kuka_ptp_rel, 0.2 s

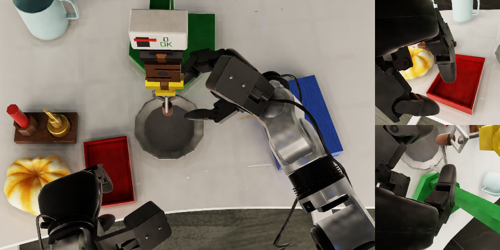R joints -26 -5 12 17 -19 22 17, 343 7 123, -12 86 -50, 99 13 -1, 44, tips 2 57 132, -1 111 128, -44 44 62. L joints 16 27 -20 -17 55 26 -4, 224 155 46, 7 -12 -99, -99 7 -8, 32, tips 16 -62 130, 15 -99 134, -33 -36 59. Camera 65 55 777, 34 -6 -94, -18 -98 0

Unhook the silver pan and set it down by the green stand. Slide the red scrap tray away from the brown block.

R: GRIP(40.9)
L: PTP_REL {A1 0.01, A2 -0.01, A3 0.03, A4 -0.06, A5 0.06, A6 0.00, A7 -0.07}
L: GRIP(29.0)
